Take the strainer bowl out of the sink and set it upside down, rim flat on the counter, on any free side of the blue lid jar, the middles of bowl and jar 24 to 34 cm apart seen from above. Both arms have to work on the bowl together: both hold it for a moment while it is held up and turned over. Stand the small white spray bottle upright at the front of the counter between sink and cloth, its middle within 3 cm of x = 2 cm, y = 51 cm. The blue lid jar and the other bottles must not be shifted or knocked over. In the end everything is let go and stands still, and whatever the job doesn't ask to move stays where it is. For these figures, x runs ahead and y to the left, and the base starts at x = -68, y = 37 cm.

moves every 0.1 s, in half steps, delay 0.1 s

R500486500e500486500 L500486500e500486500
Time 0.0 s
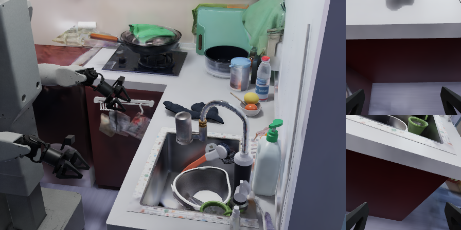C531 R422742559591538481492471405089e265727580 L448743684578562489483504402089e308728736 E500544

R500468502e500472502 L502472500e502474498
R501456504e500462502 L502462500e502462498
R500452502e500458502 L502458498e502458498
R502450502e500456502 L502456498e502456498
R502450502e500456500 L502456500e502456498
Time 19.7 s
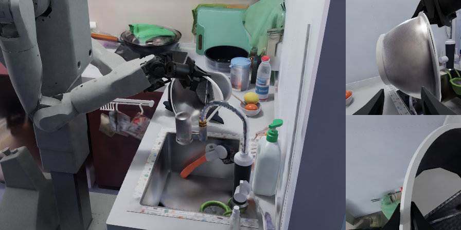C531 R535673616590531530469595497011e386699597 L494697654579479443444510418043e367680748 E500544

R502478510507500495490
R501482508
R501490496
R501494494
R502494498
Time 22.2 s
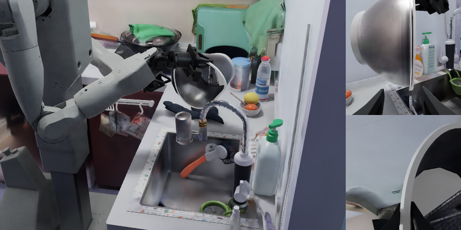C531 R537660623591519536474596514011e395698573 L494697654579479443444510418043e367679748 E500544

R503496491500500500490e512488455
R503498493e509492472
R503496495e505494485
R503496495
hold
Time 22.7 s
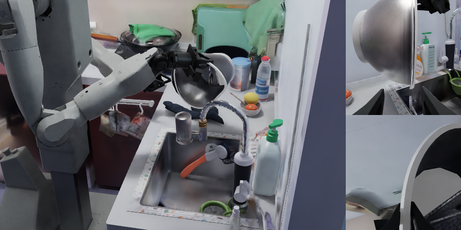C531 R537660621591519536474595515011e397697565 L494697654579479443444510418043e367679748 E500544

hold
hold
hold
hold
hold
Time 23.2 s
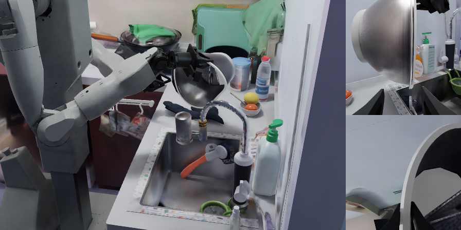C531 R537660622591519536474595515011e397697565 L494697654579479443444510418043e368680748 E500544

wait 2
L512494476492504489493
L526490451484508478493
L541484446489506484500
L548474459495502493500
L536474471
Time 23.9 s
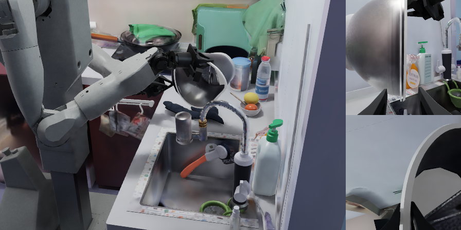C531 R537660622591519536474595515011e397697565 L498697646575468442442508419036e373686741 E500544

Re496500513 L529482481
Re496500513 L516492489500500500463
L505496495500500500463
R497502505 L500500498500500500478
R497504505 L502500502500498502495
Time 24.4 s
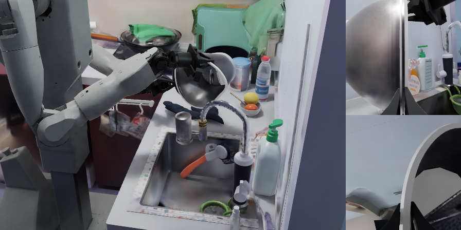C531 R538659621592519535475596515011e397697566 L503693643574466442441509420005e377688738 E500544

R498502502 L500500502500498502495
R498500502 L500500502500500502495
R492496501507500495490 L503500506507498495495
R488494500514498487490 L506498511514498487495
R481490495523498480490 L506498513522500478500
R476492492528498475490 L507498519526498473500
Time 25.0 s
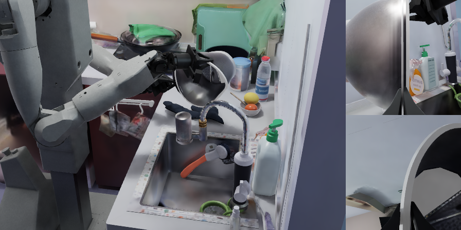C531 R536658621592511537481596520011e393698567 L504693645573465441443517419002e377688738 E500544

R474496492530496472490 L510496521530498472500
R475502494528496475490e442510549 L510496521528498473498
R477502494528496475490e449508558 L512494522528498473498
R477502498530496472490 L512494524528498473498
R479506496530496472490 L512492524528498473498
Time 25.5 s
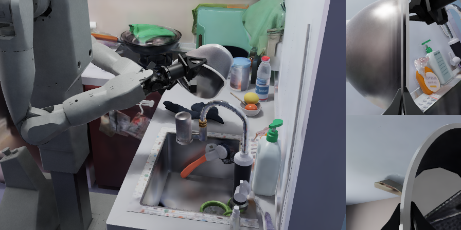C531 R530658618589476538505589545011e380701576 L506693651565463434455552427002e380687741 E500544

R479506496528496473490e474500547 L512490522528498473498
R479508496528494473490e479500554 L512488520528498473498
R480510500530494472490 L512486522528498473498
R482514501528494473490 L512488524528498473498e522482531
R484512501526494475490 L512486520526498473498e524478534
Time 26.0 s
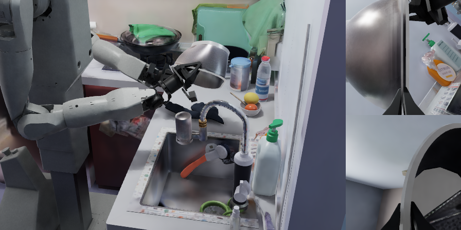C531 R526660616580449532522574563011e375701584 L508691655559465427471575440002e382686743 E500544

R491508504516496485490 L511486516517498483498
R493504507512496488490 L509488515514498485498
R493504507513496483490 L509488515514498485498
R493508505515496483490 L509488515515498483498e519482527
R495504507512496488490 L508488513512498488498e519480529
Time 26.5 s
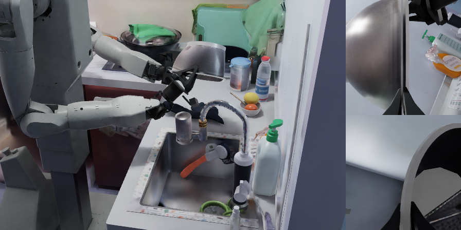C531 R523663615570432523532558575011e377701588 L510690659554468422485587454002e386682749 E500544

R495502507512496486490 L511482516514498485498
R493504505513496483490 L511486514516498485498
R497502505510496488490e521498480 L510490510510498490498
R499496506503496495490e514498477 L507492507505498495498
R499492506 L504494501
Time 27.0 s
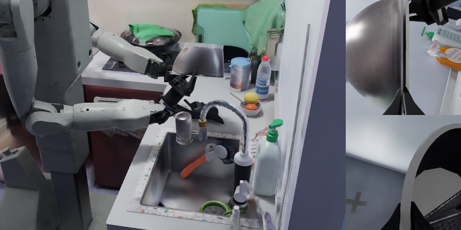C531 R522665616564425517536548580011e380701589 L511689662552470420494592461002e388680753 E500544

R496494501 L504494499
R496494503 L504494499
R496496503 L504494501
R496494503 L504496501
R497494505 L502496502
R497496505 L502496502
R499496504 L502496502
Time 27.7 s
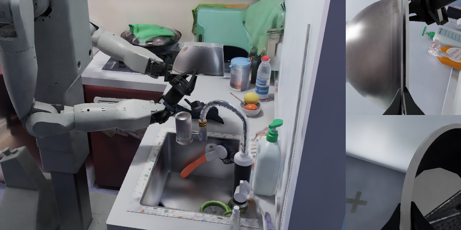C531 R522664615563424518536548580011e381701587 L511688661552470420494592461002e388680753 E500544

R499498504
R499498504
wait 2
R498500502500500500535
R498500502500500500535
R504502499498502502528
R507508493498504502508 L498492500
R505506493 L496492499
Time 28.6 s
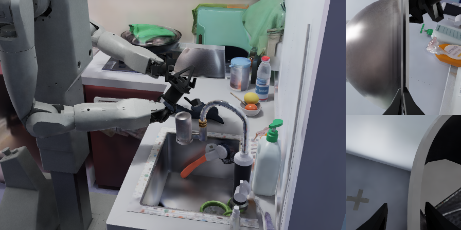C531 R521663617561423519534547581044e381701587 L512690662554472420494593463002e388680753 E500544

R505504495 L496492499
R504502497 L496492499
R495510497 L498494498
R487518494 L498496498
R463546486494502501500 L496498513502496502498
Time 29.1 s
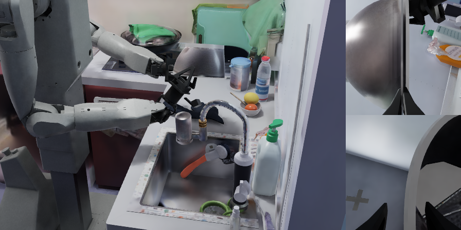C531 R521663616561423518535547581044e380701586 L512689662553471420494592462002e388679753 E500544

R444570482488504502500 L492500526505492505498
R444572480476508504500e442500439 L487506553512482508498
R467542488483506505500e467498449 L486514545512484508498
R475524486476506502500 L477520551514482512498e457458542
R486502490484504499500 L482516536512488510498e469464534
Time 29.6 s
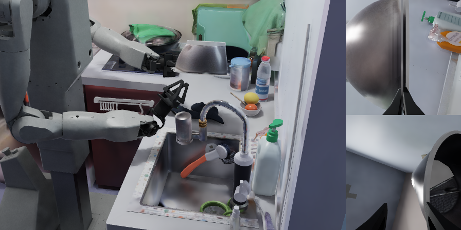C531 R512676612564428526538559571044e371701577 L510690671564479426494595469002e381674759 E500544

R478510492477506498500 L481506552514484508498
R486514492484506501500 L487510543511486506498
R479520487478508502500 L483508554512480508498
R486512492484506501500 L482514538510486508498
R478514492478506500500 L479514554514482510498
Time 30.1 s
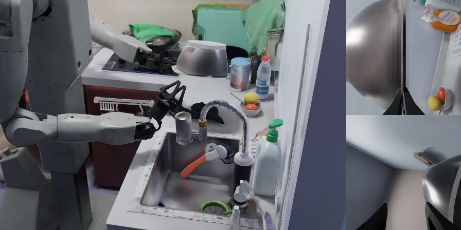C531 R509677611564431534542569559044e368700572 L508690682573489433493597476002e374667765 E500544

R486512490484504503500 L483518542512488508498
R479518485478508502500 L481516562516480509498
R475524484470510501500 L472532582521472513498
R470530481462512501500 L468536603523466514498
R468536471462512503500 L458558609524466518498
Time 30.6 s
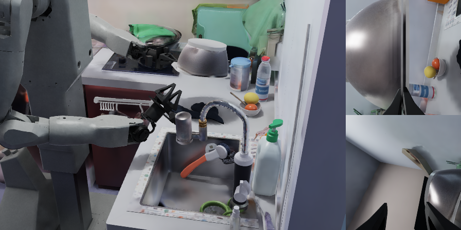C531 R504682609568441544546581536044e361699564 L504694700587503450490599488002e362659768 E500544

R470538471462512503500 L456566607524468518498
R468540471462512503500 L460566605523470516498
R470540471462512501500 L466564604521470515498
R472542466464512500500 L472574592519474513498e458508469
R473544464464512502500 L476586580516478511498e467524463
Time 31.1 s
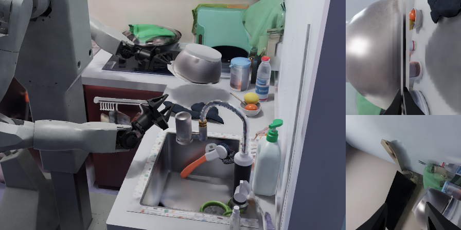C531 R498690602573457553548588506044e353695554 L497708723594521474478598501002e351653768 E500544

R473548462462512503500 L484590546510486508498
R473548460462512503500 L495582519505494503498
R474550456462512503500 L505558507504500501498
R474548454462512501500 L509542506505500503498
R477548449462512501500 L501538506504498509498e506516489
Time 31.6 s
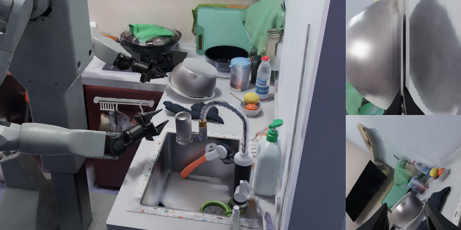C531 R492703592580477556546583468044e345690544 L493728731594528483472596504002e349660761 E500544

R478546445464512502500 L493548505505500515498e502510489
R481542438464512502500 L485554505506500523498
R483540436462512503500e479466449 L481562509507498529498
R487538427462512503500e484464446 L479566508508500533514
R488534421462510501500 L477568506507500537500
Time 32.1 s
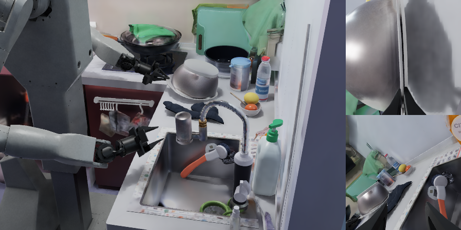C531 R489713578586494551540570440044e340684535 L494733731592536483465593506005e351661761 E500544

R494532408462512501500 L481556507508500533500
R497532401462512503500 L494534509506498523493
R500532396462512503500 L499518506504500513493e508502501
R503526392462512501500 L501512504504500509500
R508522387462512503500 L491510506503500508500
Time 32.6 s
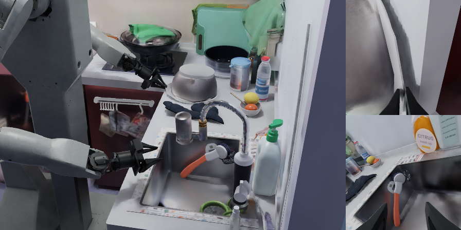C531 R490720552591511539532542415044e338676523 L491743732582555485446584509007e353660764 E500544

R510520384462512503500 L485510507503500506500
R516516381464512502500 L471508509503500506509
R520512381465512500500e522468453 L460506513503498506509
R530510385468512502500e533474458 L446500514503498508512e457476495
R545504384468512504500 L437496513504500509508
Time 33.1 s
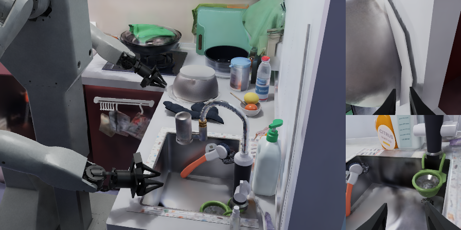C531 R493725523594523524521515403044e343671515 L488740733583554485446584509019e350658764 E500544

R565504395475514507500 L439484511504500509509
R577506407481516507500 L443476508502500510505
R587506432489516508500 L455480510501500508500e452480482
R566500462497510505500 L469500508503500508500e460504469
R566502474499510506500 L470510503501498508500
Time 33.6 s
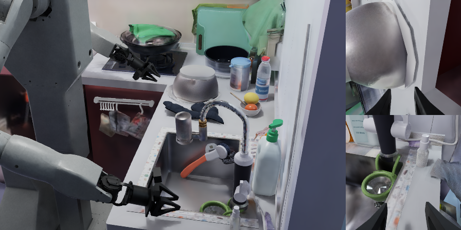C531 R510727502594532508508501400044e356672511 L481731735582555485446584510027e341653762 E500544

R547506481499508506500 L478512502501498508500
R555512478499510508505 L485510505503500506500e478516467
R568506474499510506505 L485514507503498506500e476524457
R561504475499510506500 L485518507501496506500
R546492486500506502500e543502502 L488518502501498508500
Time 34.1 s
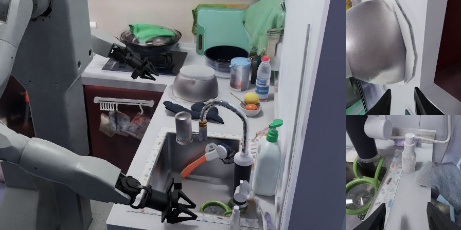C531 R520731497592539501501500400048e367675513 L479731735582555485446583510027e336656756 E500544

R520494498e520496496 L491514506503500508500e490514477
R504504497 L493508505e487516472
R495506495 L494506499
R495504497 L496502501
R498502498
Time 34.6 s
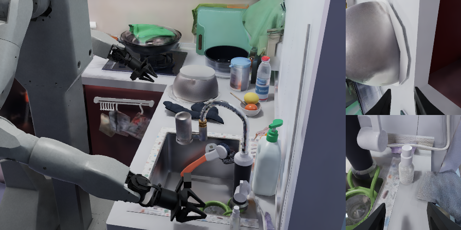C531 R526729497592538500500500400048e373676514 L478733734581557485444582510027e335658753 E500544

R498502498
R498502498
hold
hold
hold
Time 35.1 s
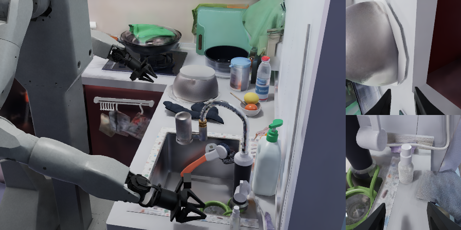C531 R526730496592538500500500400048e373676514 L477733734580558486443581510027e334658752 E500544

hold
R508504501
R518508501
R543518503
R570514504
R583510508
R583506508
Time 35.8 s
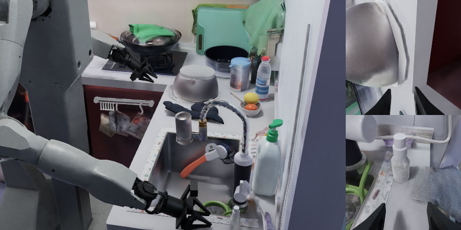C531 R531737494591541499499500400048e381678517 L478733734580558485443581511027e335658752 E500544

R576502505
R570498506
R556494508
R546494508
R530494507
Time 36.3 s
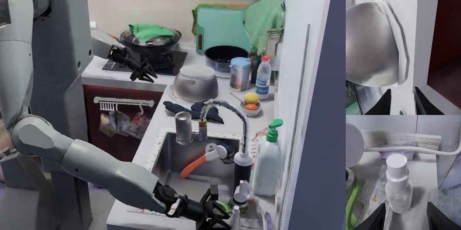C531 R546739494592540499499500400048e397679522 L478733734580558485443581511027e335658752 E500544

R521496506
R514494508500500498460
R507494507500500498460
R506494509500498498465
R505494507500498498471
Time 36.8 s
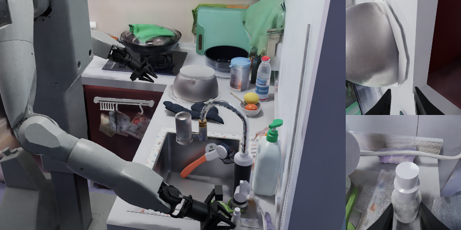C531 R548740494592540498498500400029e401679524 L478733734580558485443581511027e335658752 E500544

R505494505502498498471
R505494505502500498471
R505494505
R505494505
R502496502
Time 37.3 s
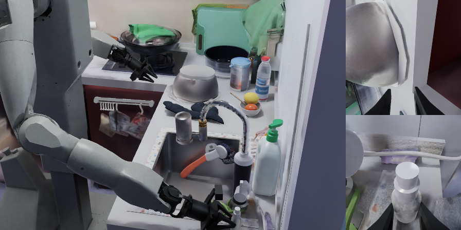C531 R549740495592539499499500400029e401679524 L478733734580558485443581511027e335658752 E500544

hold
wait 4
R500492502
R500488502
R501474504
R499466504
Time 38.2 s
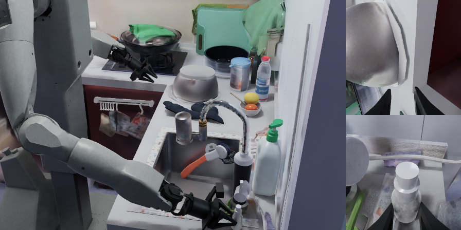C531 R550737497592539499499501400029e399679524 L478733734580558485443581511027e335658752 E500544

R480466504
R459476497
R432492494
R416502495
R403506503
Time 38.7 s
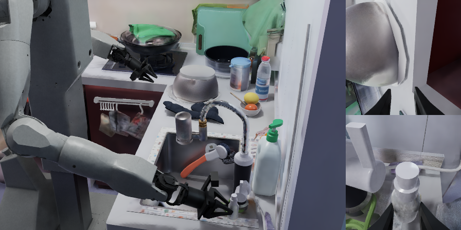C531 R544729498593537500499501400029e391679520 L477733734580558486443581511027e335658752 E500544

R432506504
R429506515e432482473
R453498508
R442490527
R448506517
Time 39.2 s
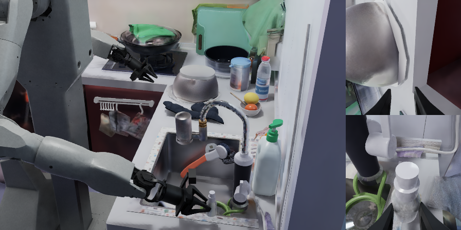C531 R529729501592538499499501400029e374677515 L478733734580558485443581511027e335658752 E500544

R433506536
R445510524
R429504547
R416506556498498502490
R439496547
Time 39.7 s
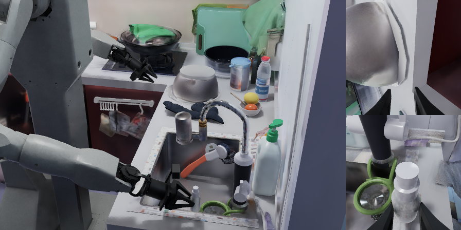C531 R516729509592538499499500400029e362675514 L478733734580558486443581511027e335658752 E500544

R442510563501494504490
R443506581498494502490
R454492618500490500490
R459502625500488502490
R476504626500488502490e492506512
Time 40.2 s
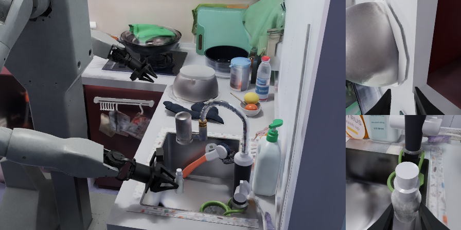C531 R504728529592538504504499400029e351674514 L478733734580558485443581511027e335658752 E500544

R490498626502488500490e505514517
R498494626502486500490
R509484620502488498490
R510486622502488498490
R506490625502488498490
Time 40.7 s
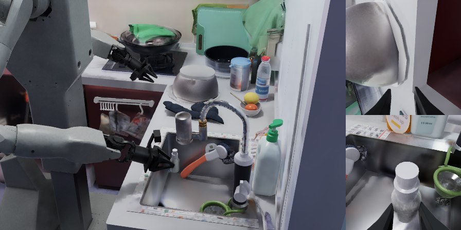C531 R501729560591540514515500401029e352678520 L478733734580558485443581511027e335658752 E500544

R503492628502488500490
R504490627500488500490
R506488625502488498490e535528536
R508488625502488498490e537526538
R508488623500488498490
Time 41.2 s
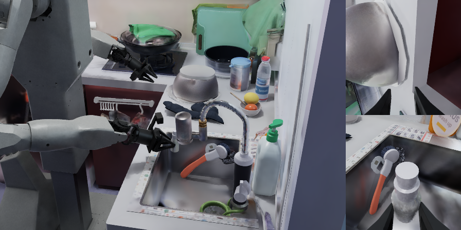C531 R501730595588540525528500404029e359687531 L478733734580558485443581511027e335658752 E500544

R509488620500490498490
R508488625502490498490
R504494627502488500490
R504494627502488500490
R508494623502488500490e548520554
